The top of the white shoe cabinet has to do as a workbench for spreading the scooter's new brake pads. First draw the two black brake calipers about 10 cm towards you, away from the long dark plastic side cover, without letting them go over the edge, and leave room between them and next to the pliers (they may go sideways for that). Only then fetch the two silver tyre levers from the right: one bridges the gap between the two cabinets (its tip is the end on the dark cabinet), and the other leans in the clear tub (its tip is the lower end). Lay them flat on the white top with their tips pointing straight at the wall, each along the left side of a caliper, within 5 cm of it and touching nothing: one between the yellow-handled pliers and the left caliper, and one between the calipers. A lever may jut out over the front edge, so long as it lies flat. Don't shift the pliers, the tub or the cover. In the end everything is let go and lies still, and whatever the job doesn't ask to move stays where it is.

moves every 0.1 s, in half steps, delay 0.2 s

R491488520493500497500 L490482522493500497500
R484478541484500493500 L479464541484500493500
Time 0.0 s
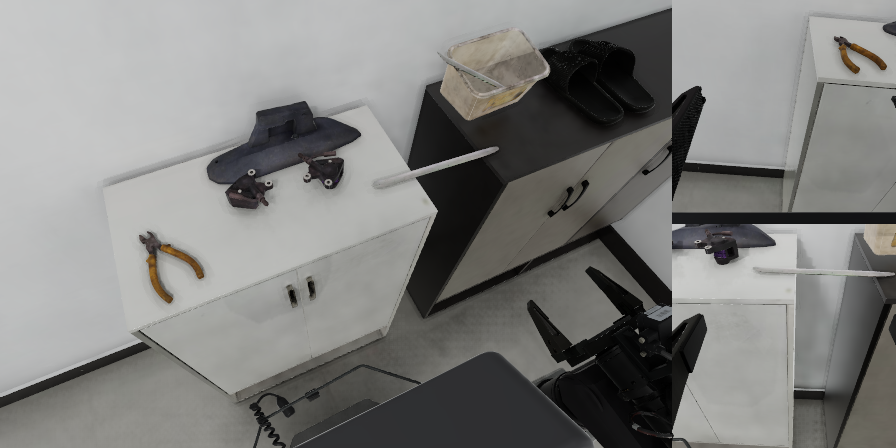C558 R575629306455505589590503544106 L426628236456503590589493544106

R484486541482500492500 L480472539482500492500
R480490544478500490500 L479470541484500493500
R481484548478502490500 L477462547482498492500
R478474558476502489500 L475452557478500490500
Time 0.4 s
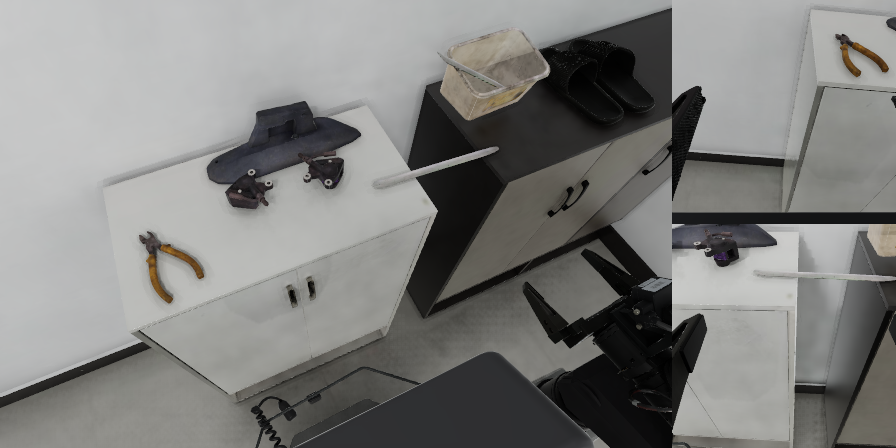C558 R573625311455511589589503545106 L423623242456512589589493545106

R484486545480502491500 L478466539485498493500
R482488545480502491500 L481470542485500493500
R479488547478500490500 L479466547482498492500
R471478555477498492500 L476456559478500490500
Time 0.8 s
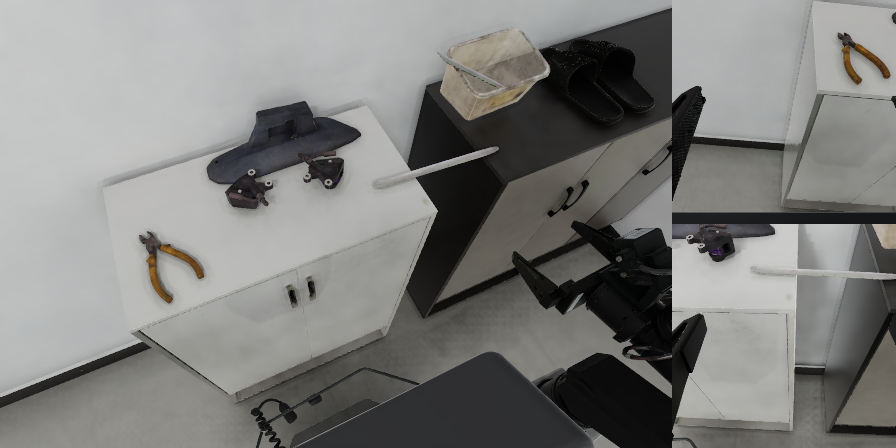C558 R570620320456523587590504544106 L419615251457524587589493545106

R480490544481500494500 L487470544485502493500
R476496544484502493500 L491480549487502494500
R468500547484502493500 L499486561485502495500
R456496555484498493500 L504484579483506494500
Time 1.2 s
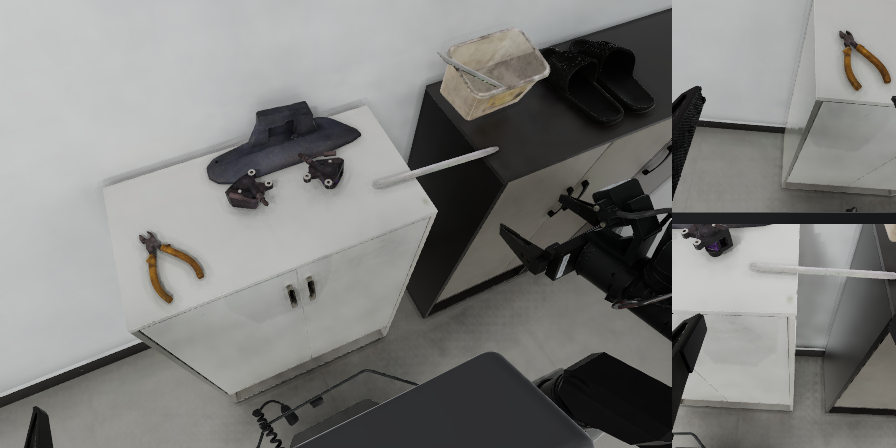C558 R566616328457534584590504544106 L415609260458535584588494546106

R467502540485498493500 L506490555489506495500
R466512537489498495500 L511502553493504497500
R459516538491498496500 L521512560494506499500
R450516543492498494500 L532520576492510499500
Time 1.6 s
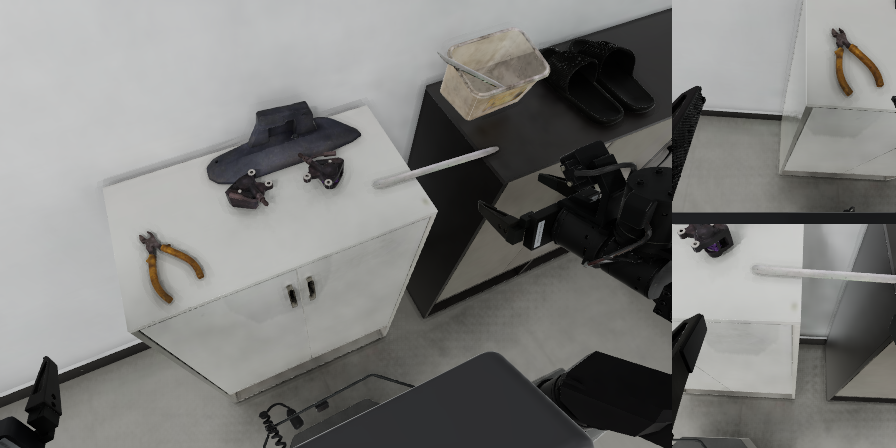C558 R559614335458542580589504544106 L415606271461543582589495545106

R461514533492500494500 L523516552494506499500
R458520530493498497500 L523514552496506500500
R452522533495498498500 L528516559497506501500
R446526537495498496500 L533522572496508500500
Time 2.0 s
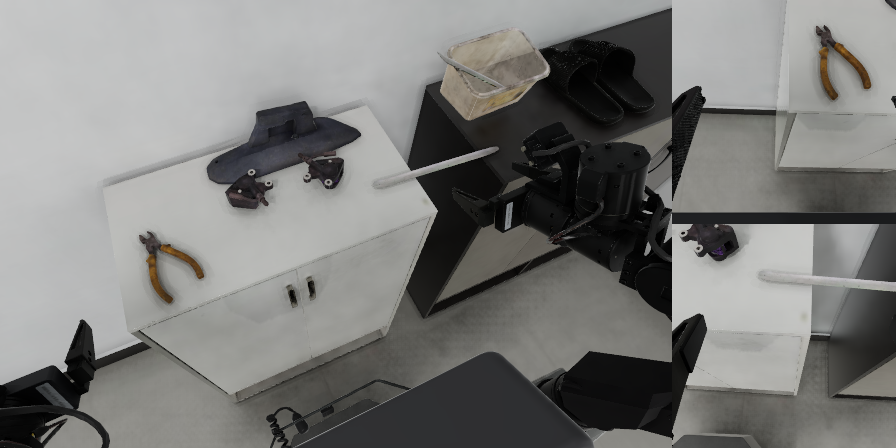C558 R552616342458546578589504545106 L420609282465547581591496542106

R459524528495498496500 L525520551496506500500
R459524528495498496500 L523516552498506499500
R455522532 L528518559498506499500
R445524539496498498500 L534524570496506500500
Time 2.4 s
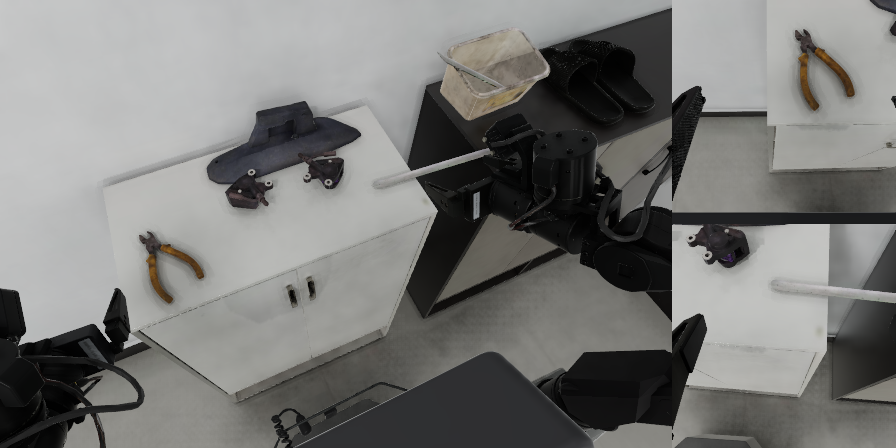C558 R543619347457548577588503547106 L425612293468548582593497538106

R459526528495498496500 L525520551496506500500
R461526529495500496500 L525516551497506501500
R455524532495500496500 L526516560497506501500
R446524537495498496500 L533522572496508500500
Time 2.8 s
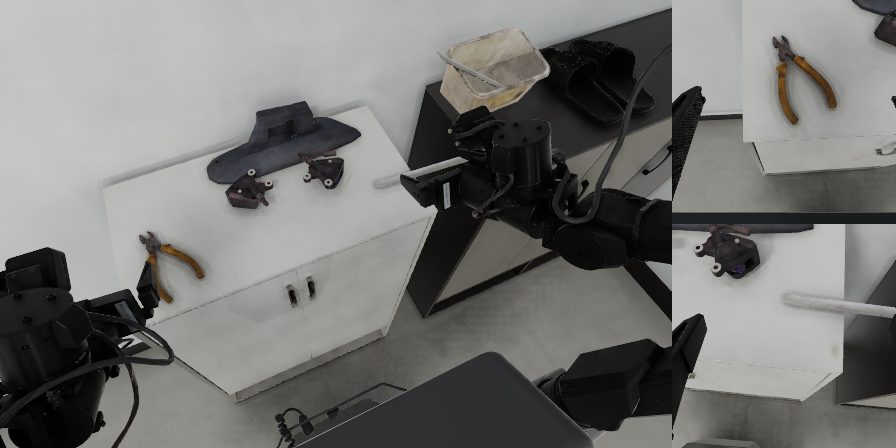C558 R535621353457549576588502548106 L430615304472549582594497534106

R459526528 L524520550496504500500
R461526529 L525516551497504501500
R455526532496500498500 L528516559497506501500
R446524537497498497500 L534524570496508500500
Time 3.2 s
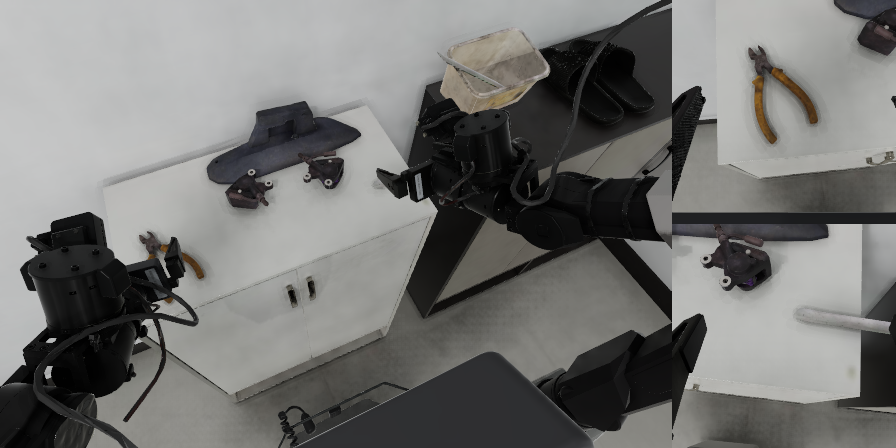C558 R527624357457551574587502549106 L434618314474551582595498531106

R461526529495498496500 L525522551496506500500
R461526529495500496500 L526520549496506500500
R455528532495500496500 L527520556497506501500
R446528537497498497500 L534522570497508501500
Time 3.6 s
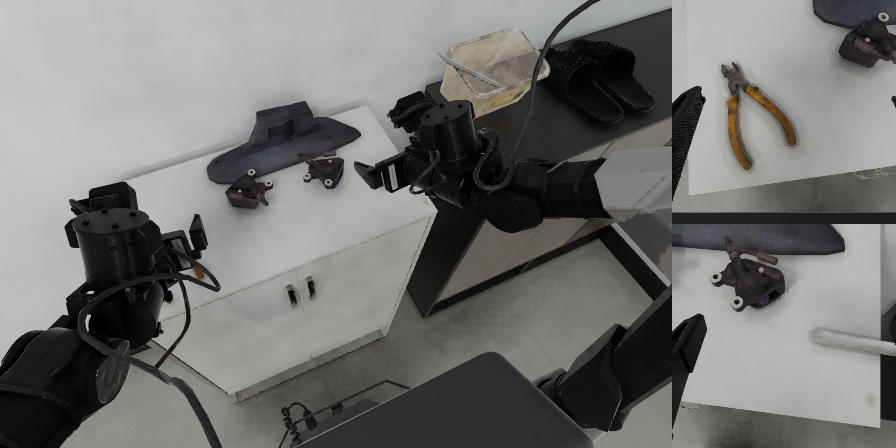C558 R518627363456553573586502551106 L439621326478553582596498527106

R462530527495498496500 L526524549495506502500
R464530528495500496500 L526520549495506502500
R456528531495500496500 L529518557496506500500
R450526534497498497500 L533520568497508501500
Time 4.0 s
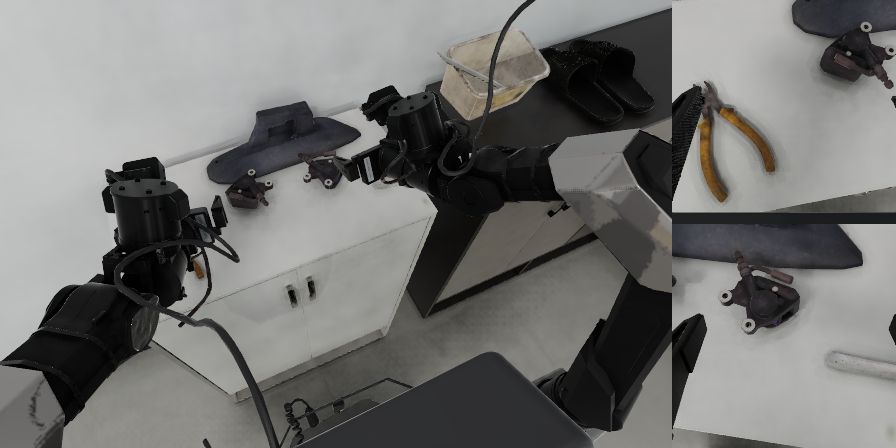C558 R510630369456554572586501552106 L444624336481555582597499524106

R462528527495498496500 L526524549496506500500
R468528523 L523520541497504501500
R470522522 L520514538497504501500
R474520519497500497500 L521510536
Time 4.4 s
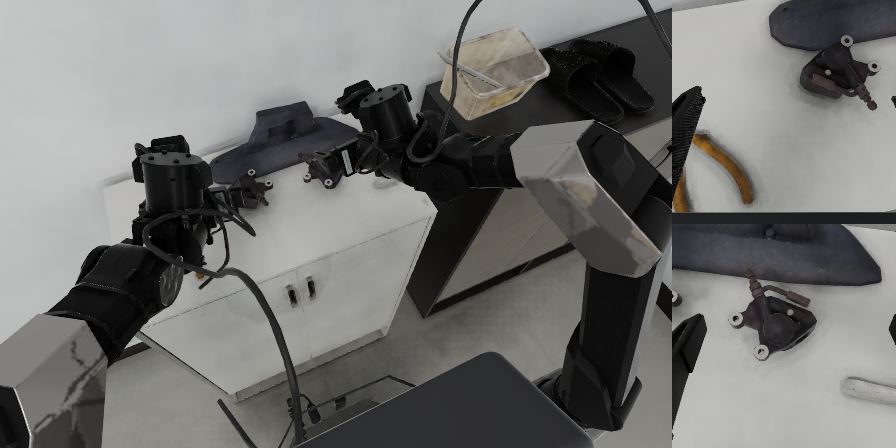C558 R503632374456555571585501553106 L448627346484556581598499520106

R479520517 L516514529497504501500
R483516514 L514512522
R486514511 L512510518
R489514510 L511510516497502501500
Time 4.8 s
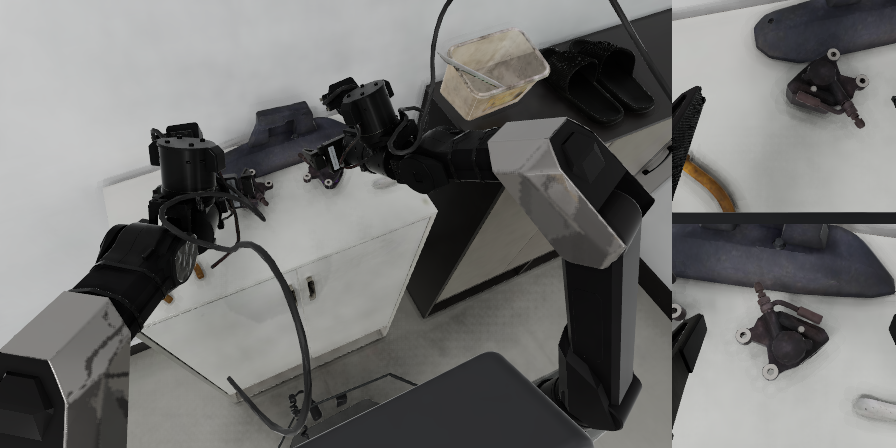C558 R497633377456556570585500553106 L451628353485556581598499518106

R490512508 L511510514
R491512509499500497500 L511510514
R490512508 L511508514497502501500
R494510508 L508508510
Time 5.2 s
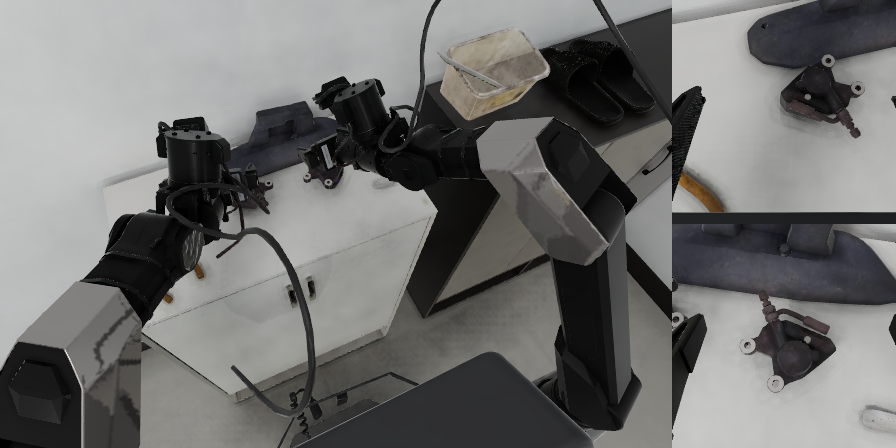C558 R495634378456556570584500554106 L452629355486557581598499518106

R498510505 L505506504
R501508503 L504506500
R501506503 L504506500
R501506503 L504506500
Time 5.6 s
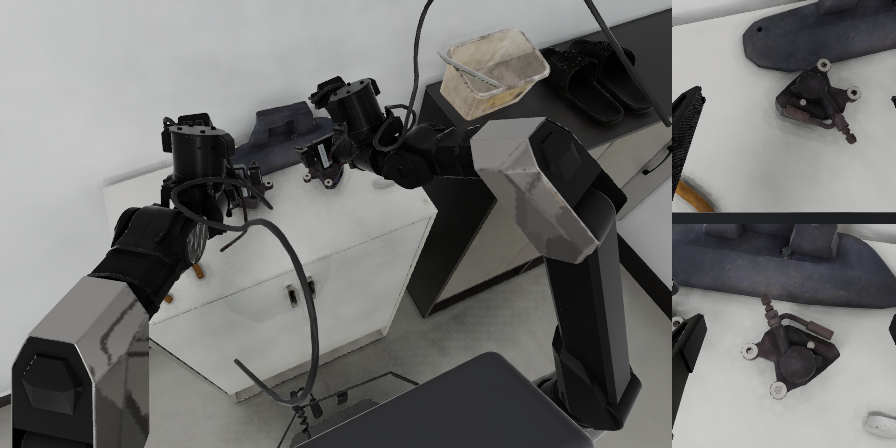C558 R494635379456557569584500554106 L453629357486557581598499517106

R501506503 L504506500
R501504503 L503504499
hold
hold
hold
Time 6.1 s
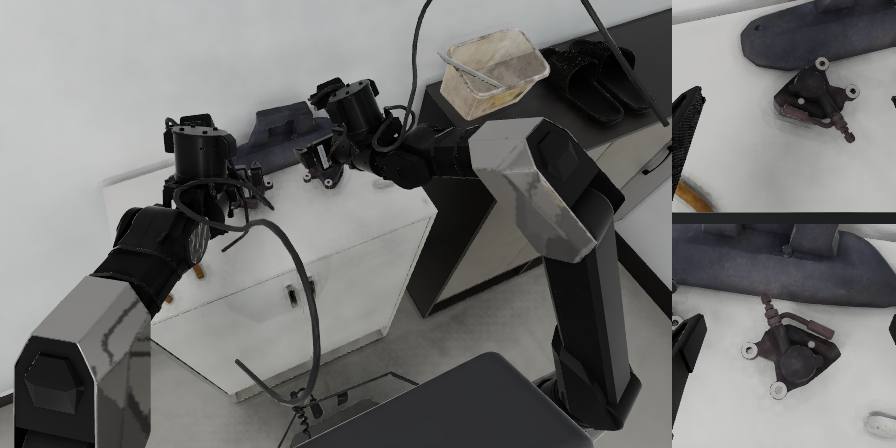C558 R494636379456557569584500554106 L454630357487557581599499517106

hold
R502530496
R503558493
R507586490
R509590491
R506578492496500498500
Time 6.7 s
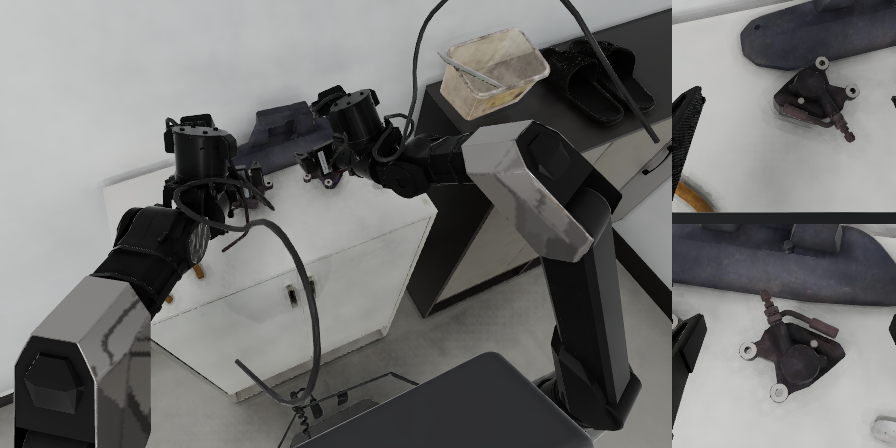C558 R494643378456556570584500554106 L454630357487558581599500517106

R505554494
R498538505
R492530514
R487526518
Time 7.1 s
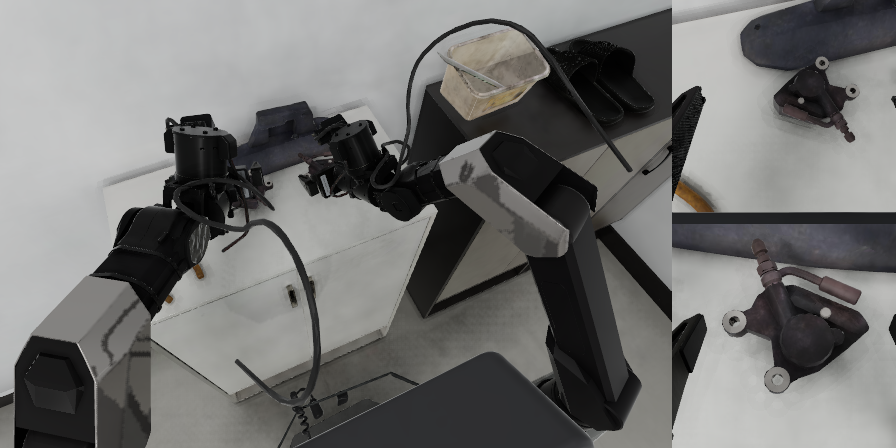C558 R495653378456557569584500554106 L454630357487558581599500517106

R491526516
R493522515
R495518511
R495514511
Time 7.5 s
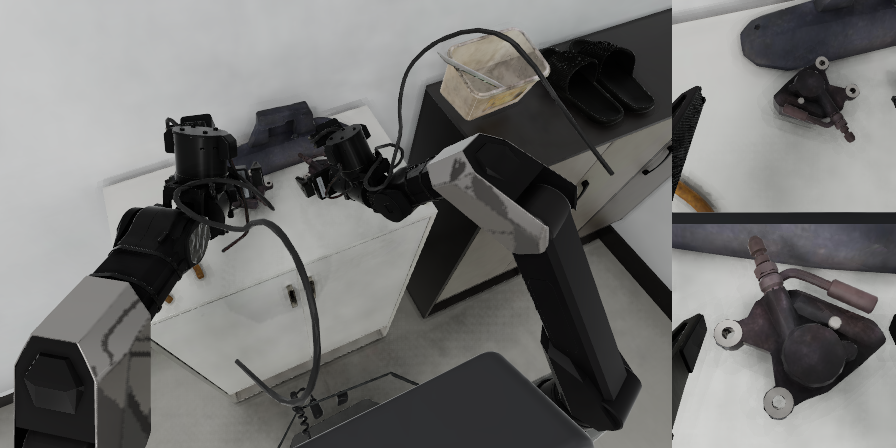C558 R493658380456558569584500553106 L454630357487558581599500517106

R493514510
R493512510
R496510509
R498506505
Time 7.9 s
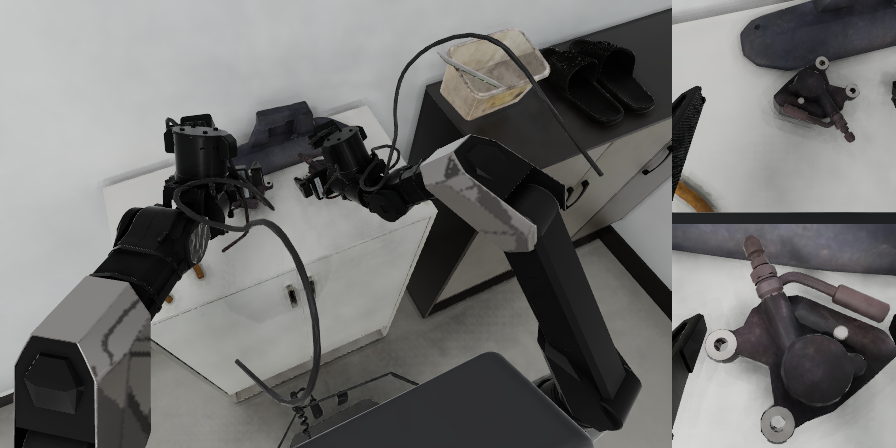C558 R492661382456558569585500553106 L454630357487558581599500517106

R500502504
hold
hold
hold
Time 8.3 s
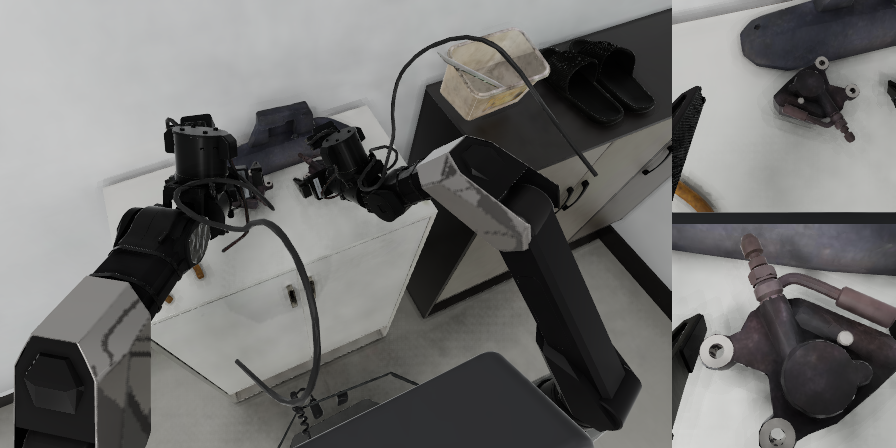C558 R491662382457558569585500553106 L454630357487558581599500517106

R499498502500500500460
R500498500500500500460
R500498500500500500460
R500500500500500500460
R500500500500500500460
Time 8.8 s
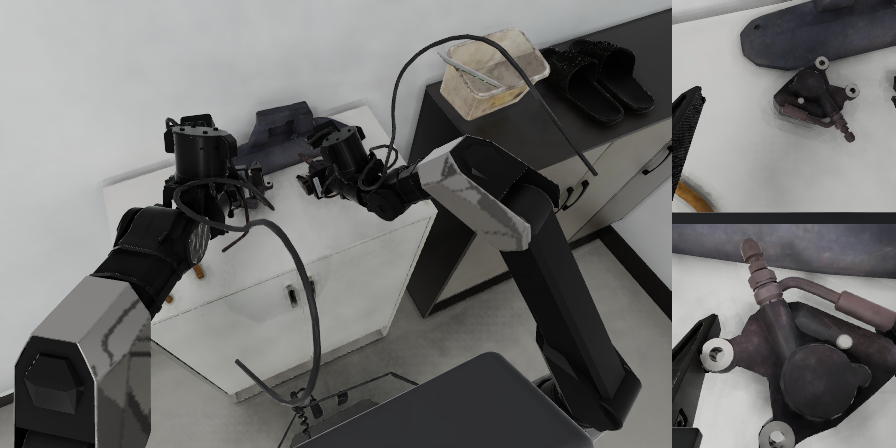C558 R491661383456558569584500554091 L454630357487558581599500517106

R500500500500500500460
R507496490
R513490482
R522492461 L506526507498502499500
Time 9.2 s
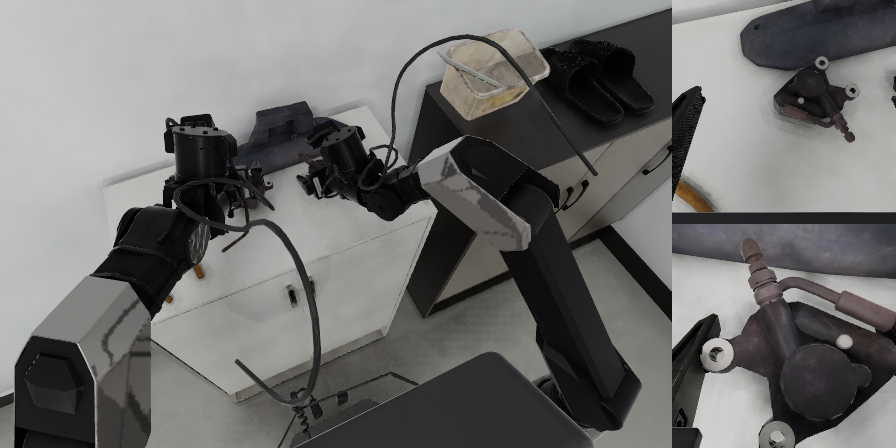C558 R491661383456557569584500554091 L454630357487558581599500517106

R527490449 L510550513494502499500
R527492444 L514574517489500500500
R525490445 L516582518487500499500
R519492458 L515562515492500499500
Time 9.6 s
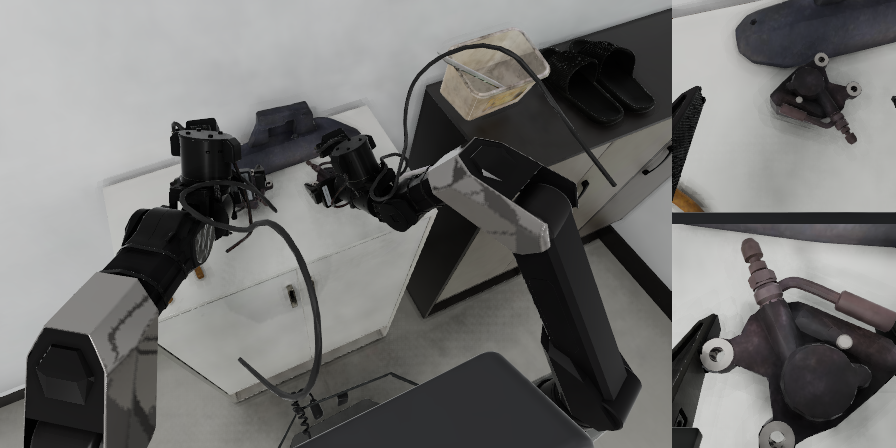C558 R496661377457558569584500554091 L455635358487559579599500516106

R518492460 L512556516495500498500
R517492462 L512556518495500498500
R516492463 L511552520495500498500
R509492475 L508536512
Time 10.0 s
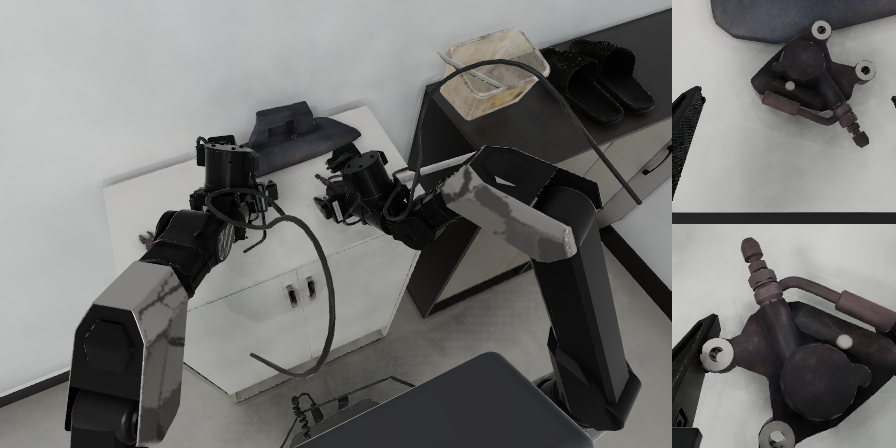C558 R501661368457558569584500554091 L457649362488565575599501516106

R506494483 L503522517
R502496486 L500516520
R502498486 L498514523
R501498487 L497520516
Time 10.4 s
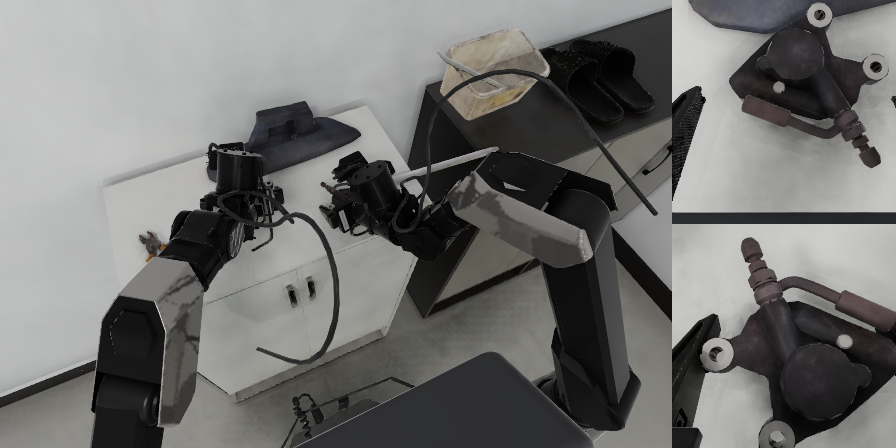C558 R503661365457558569584500554091 L459655365488566574599500515106

R503500488 L496516514
R502500490 L496510514
R502500490 L494508513
R502502490 L492510514
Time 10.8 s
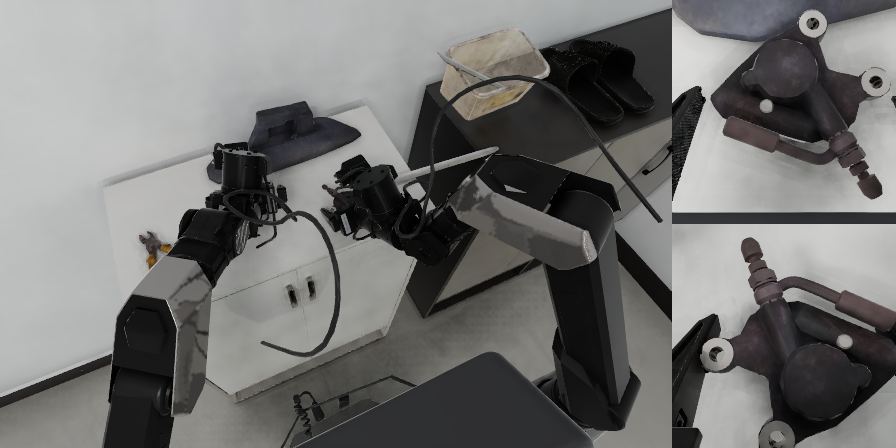C558 R503661363456558569584500554091 L459659367489566574599500515106

R503502488 L492510514498498499500
R502502490 L491506509
R500502491 L493500506
R498502495 L493498501
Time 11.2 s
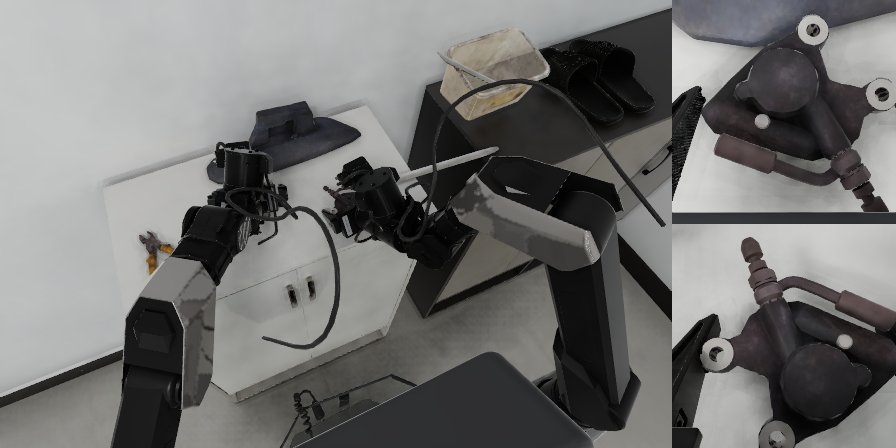C558 R504661362456557569584500554091 L459661369488567573599500515106

R500502496 L493498501
R500502496 L492496503
R500502496 L494494504
R498502495 L495496502
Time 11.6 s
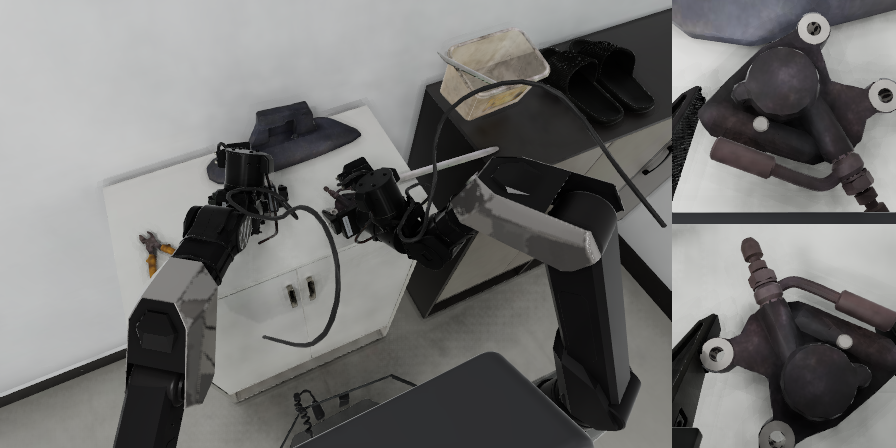C558 R504661362456557569584500554091 L459661369488567573599500515106

R500502496
hold
hold
hold
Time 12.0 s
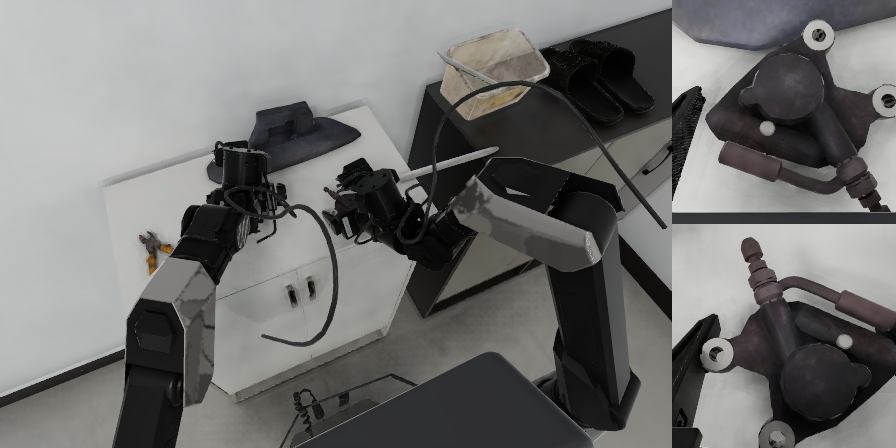C558 R504661362456557569585500553091 L459661369488567573599500516106

hold
R500500500498500499516 L500500500500500500460
R500500500500500500516 L500500500500500500460
R499498502500500500514 L500500500500500500460
R498496504 L500500500500500500460
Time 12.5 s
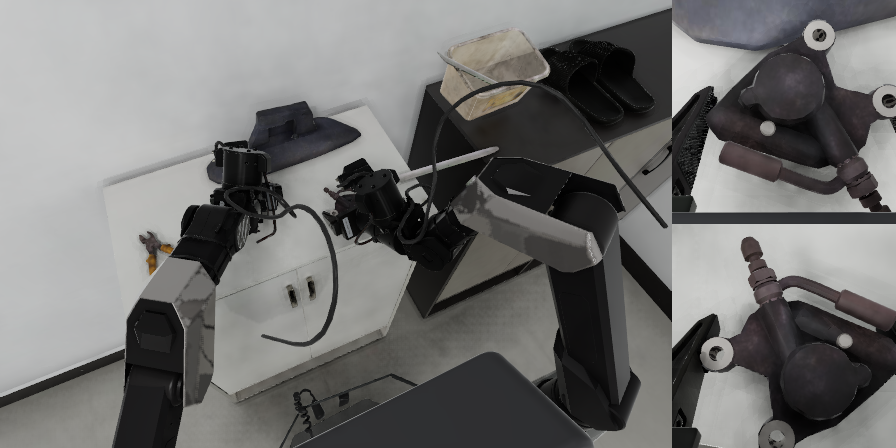C558 R504662361457558569585500553103 L459661369488567573599500516090

R499496502 L500500500500500500460
L498500499500500500460
hold
R512480483
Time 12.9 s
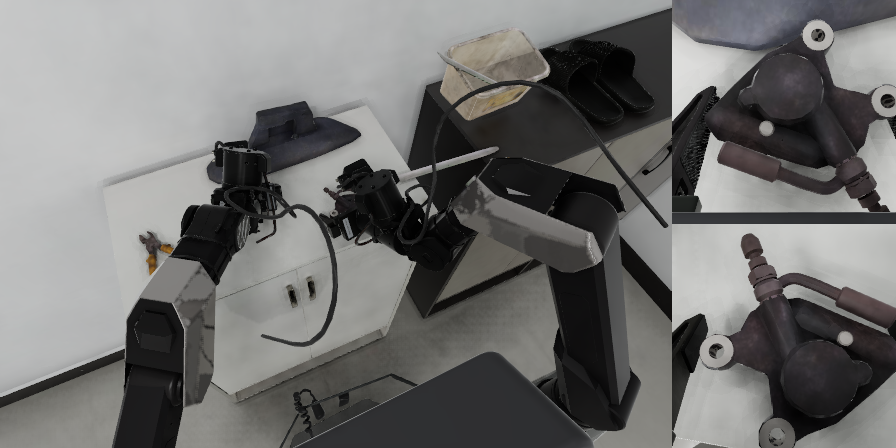C558 R504661361457558569585500553105 L459661369488567573599500516090

R525462463
R521462463
R525452469 L502498496
R534446469504502502500 L504496491
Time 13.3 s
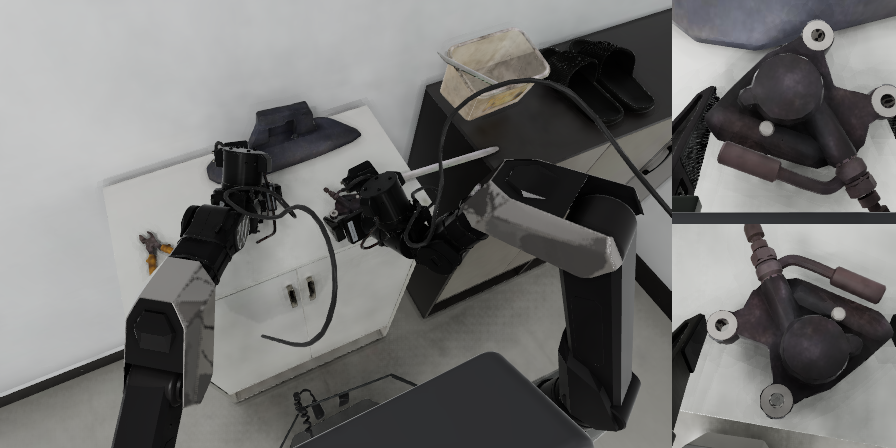C558 R507658358456559568584500554105 L459661369488567573599500516090

R542438466506502501500 L506494487
R542430490512504503500 L510492483
R544430513514506502500 L514490478
R547432528516508503500 L517490477
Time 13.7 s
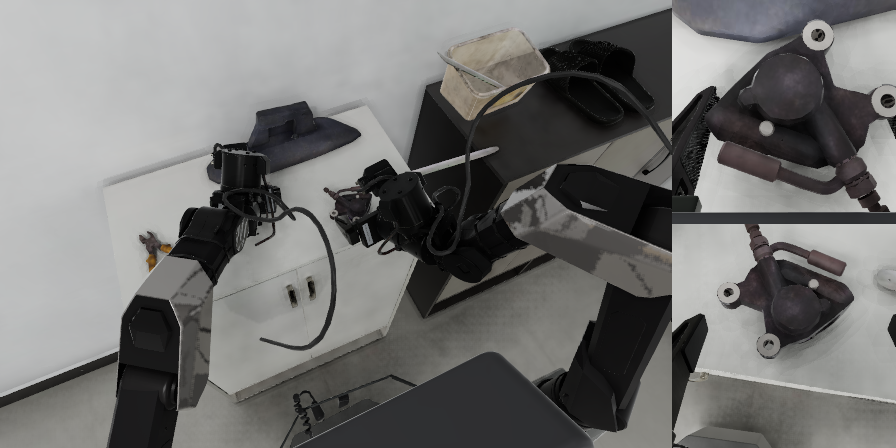C558 R512650352457557570585499553105 L458661368488567573599500516090

R534456522510506502500 L518490484
R537460525511506500500 L520490485
R544458533513508499500 L521492479
R554450542517510501500 L523490473
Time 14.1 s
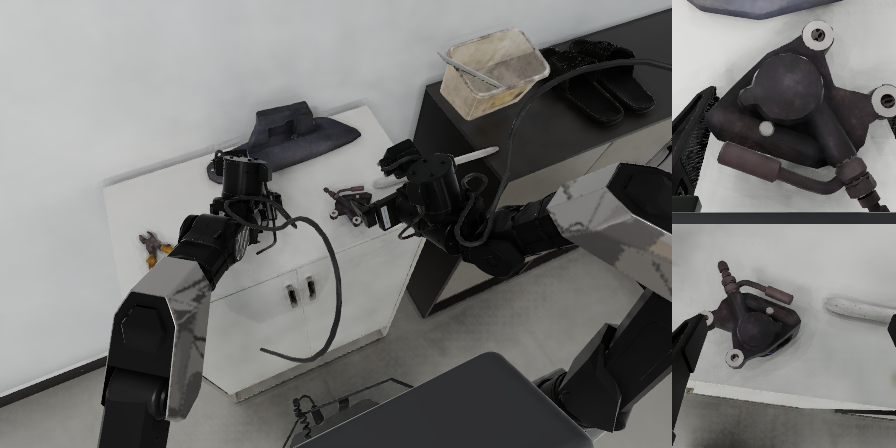C558 R519639356459550576586495550105 L459661364488568572599500516091

R535464529512506503500 L519490482
R537470530510506502500 L519490482
R545468538513508499500 L519492478
R558462548517510501500 L523490473
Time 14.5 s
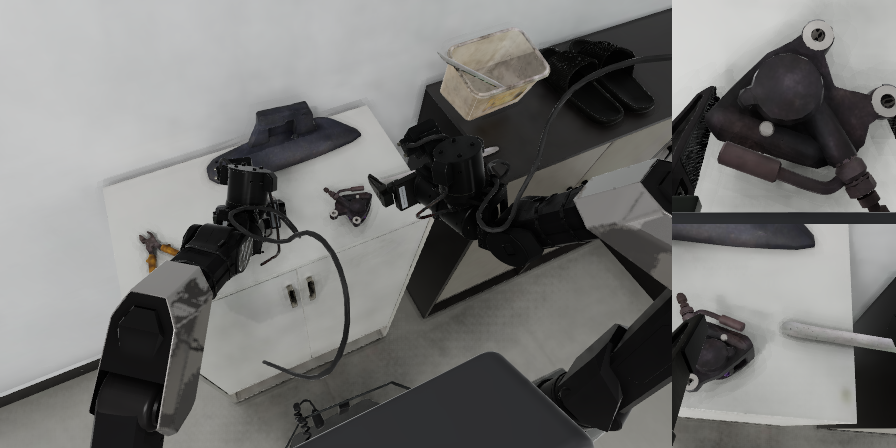C558 R526632363462543582588490546105 L461661360488568573599500516091

R539474531512506503500 L521490483
R543478530511508500500 L519490482
R548476539513508499500 L519492478
R559468549517510501500 L523490473
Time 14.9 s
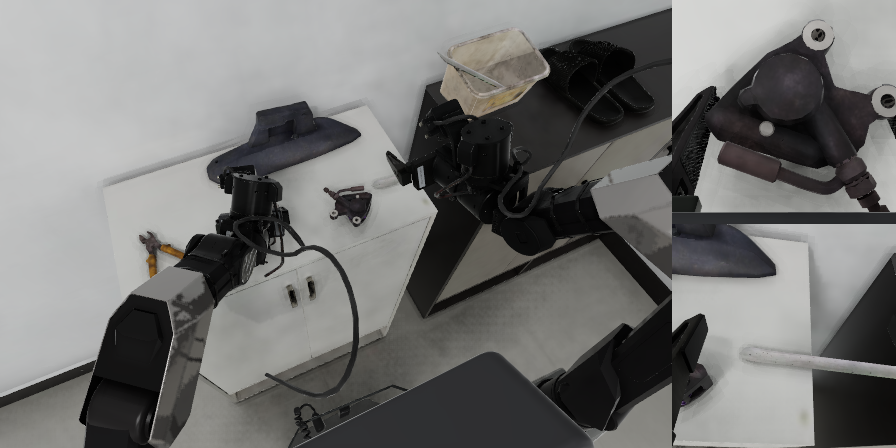C558 R534626370465535587590487541105 L463661356488568572599500516091

R543480532511506500500 L521490483
R543484532509508500500 L517490486
R546478538513508499500 L516494483
R554472546515510500500 L518492480
